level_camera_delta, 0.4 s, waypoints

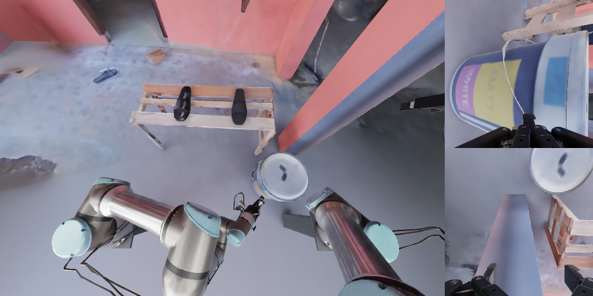R 568 335 265, -1 88 48, -100 -2 2, 86. L 239 914 40, 61 53 59, 40 -85 36, 0. Camera 1178, 0 92 38, 100 1 0

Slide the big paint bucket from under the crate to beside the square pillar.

R500500500500500500499 L453511588489465483500
